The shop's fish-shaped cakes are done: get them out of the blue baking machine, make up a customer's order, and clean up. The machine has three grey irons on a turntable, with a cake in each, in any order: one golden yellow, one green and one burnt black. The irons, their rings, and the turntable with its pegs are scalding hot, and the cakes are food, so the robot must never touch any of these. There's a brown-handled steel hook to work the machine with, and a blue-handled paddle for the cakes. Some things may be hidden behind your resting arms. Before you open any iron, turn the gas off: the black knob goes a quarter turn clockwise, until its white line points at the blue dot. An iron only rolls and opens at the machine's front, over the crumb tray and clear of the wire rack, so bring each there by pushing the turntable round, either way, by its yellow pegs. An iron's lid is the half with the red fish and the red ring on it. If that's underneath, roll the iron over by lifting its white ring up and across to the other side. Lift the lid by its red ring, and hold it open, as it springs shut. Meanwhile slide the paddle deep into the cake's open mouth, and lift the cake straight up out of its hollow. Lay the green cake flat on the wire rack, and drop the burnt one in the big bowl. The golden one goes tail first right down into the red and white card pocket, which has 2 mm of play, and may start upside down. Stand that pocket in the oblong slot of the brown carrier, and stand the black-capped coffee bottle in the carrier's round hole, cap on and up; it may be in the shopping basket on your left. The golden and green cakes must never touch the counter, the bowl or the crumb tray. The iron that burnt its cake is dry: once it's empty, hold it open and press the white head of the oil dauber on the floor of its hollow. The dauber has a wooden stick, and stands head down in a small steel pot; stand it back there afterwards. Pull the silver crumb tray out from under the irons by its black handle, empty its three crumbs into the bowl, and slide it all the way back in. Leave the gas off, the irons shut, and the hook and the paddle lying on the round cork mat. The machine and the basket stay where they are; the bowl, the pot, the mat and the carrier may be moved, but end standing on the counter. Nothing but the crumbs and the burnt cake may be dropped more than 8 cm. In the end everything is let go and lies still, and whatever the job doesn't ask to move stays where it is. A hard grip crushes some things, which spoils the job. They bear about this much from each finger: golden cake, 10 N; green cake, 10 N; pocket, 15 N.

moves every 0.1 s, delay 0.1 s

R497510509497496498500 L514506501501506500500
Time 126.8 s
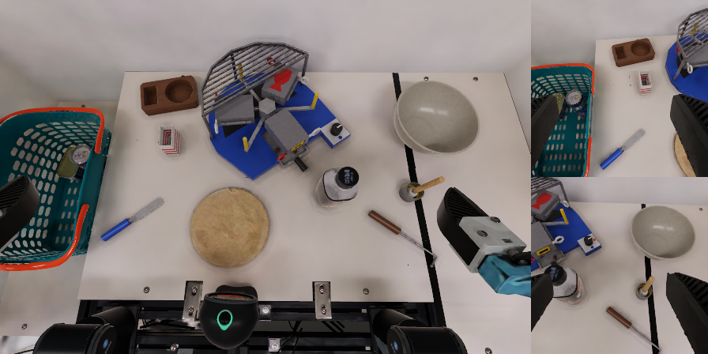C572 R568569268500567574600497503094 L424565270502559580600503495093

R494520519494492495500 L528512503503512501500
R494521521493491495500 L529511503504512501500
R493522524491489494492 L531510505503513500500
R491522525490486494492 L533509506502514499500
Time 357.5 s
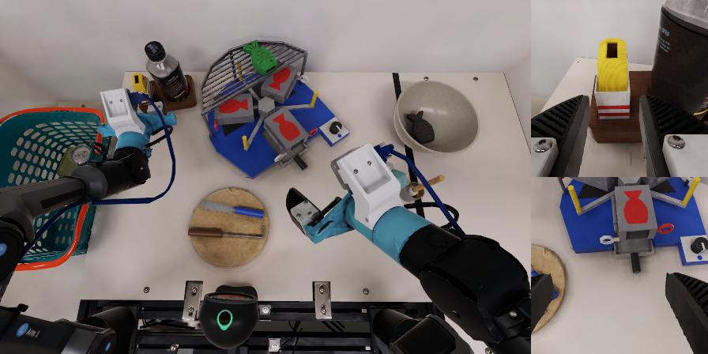C572 R525607284463572558585501553092 L426633343483537591598500518039

L502471462497504496511
L501476461493507491511
L501487469491507491507
L500490469490507493516
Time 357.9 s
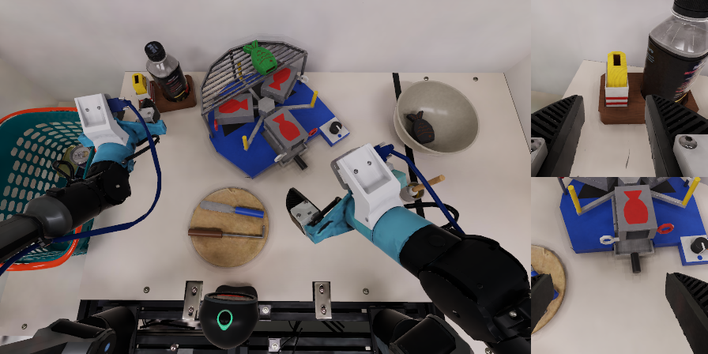C572 R525607284463572558585501553093 L427622331488540591599495515049

L500490465488508495515
L500489463488509495508
L499488461486508498517
L498489461486507501516
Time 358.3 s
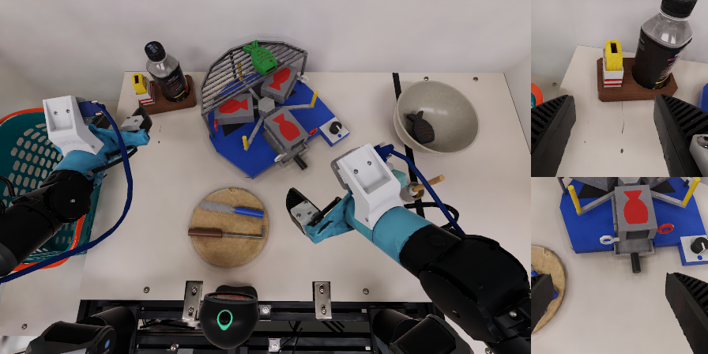C572 R525607284463572558585501553093 L427616321499550587599488508068

L498490463487507503509
L498490473490505503500
L498490479492504504514
L498491482493502504513
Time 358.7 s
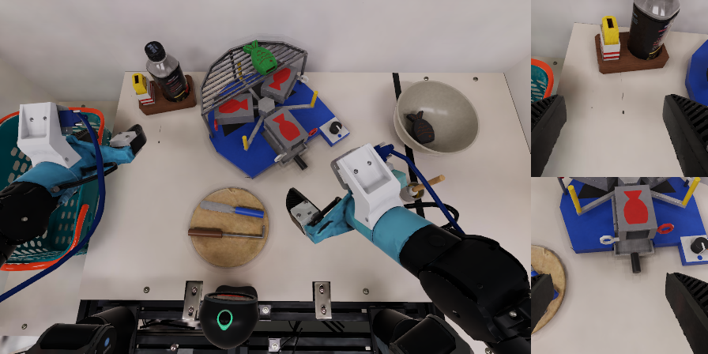C572 R525607284463572558585501553093 L427612309505561579600490502083

L496492484494502505507
L496494487494501504500
L497495489495501504500
L498495491496501503500
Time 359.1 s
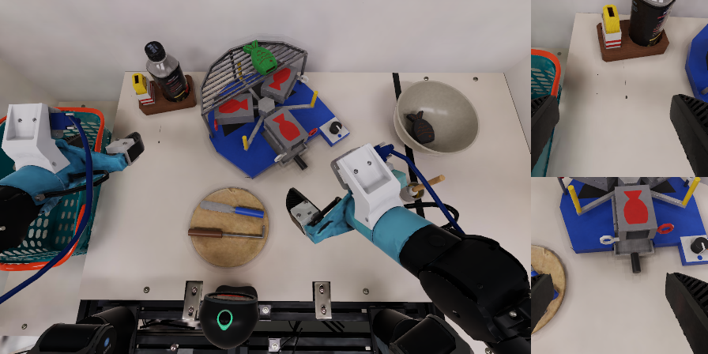C572 R525607284463572558585501553093 L426610304504566575600494500093

L498495492497501503500
L498495492497501503500
L499495492497501503500
L499496495498501502500
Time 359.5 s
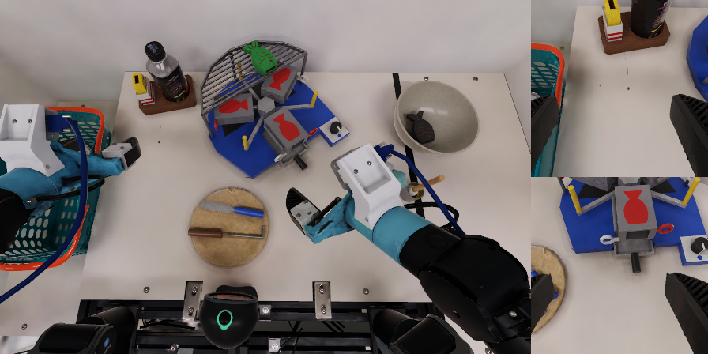C572 R525607284463572558585501553093 L426608301503569572600497499093

L498497498
L498498500
L498498500
L499498500
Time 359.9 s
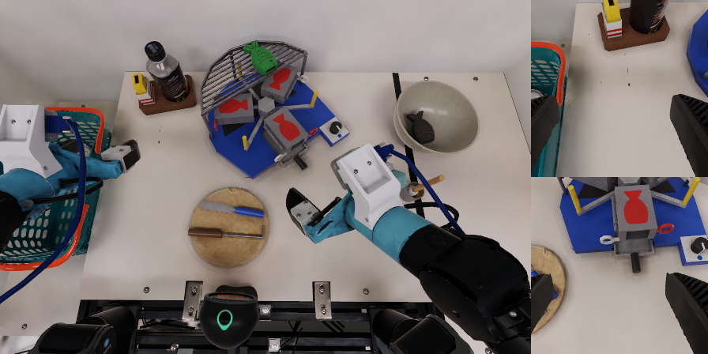C572 R525607284463572558585501553093 L426608300503570571600498498093

L499498501
L499498501
hold
hold
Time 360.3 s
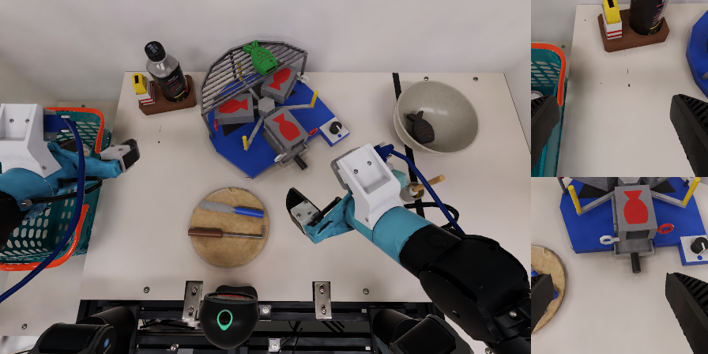C572 R525607284463572558585501553093 L426607300503570571600498498093

hold
hold
hold
hold
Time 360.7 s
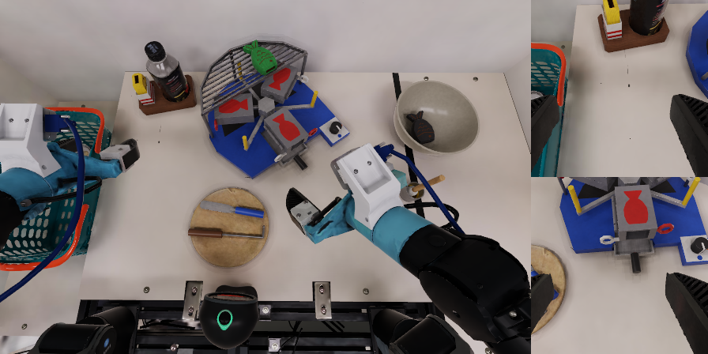C572 R525607284463572558585501553093 L426607300503570571600498498093

hold
hold
hold
hold
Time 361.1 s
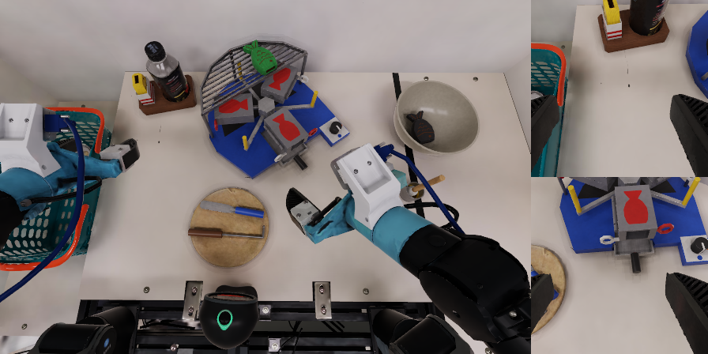C572 R525607284463572558585501553093 L426607300503570571600498498093

hold
hold
hold
hold
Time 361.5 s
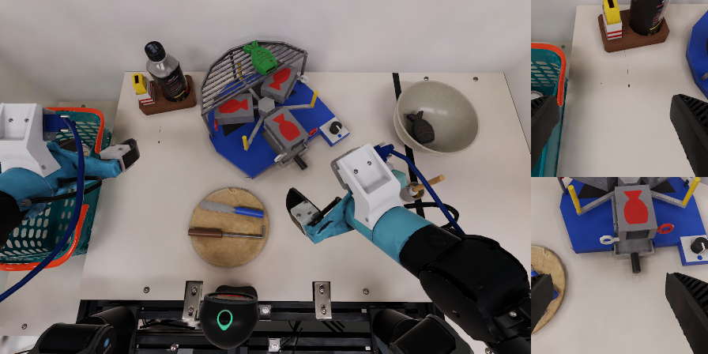C572 R525607284463572558585501553093 L426607300503570571600498498093

done
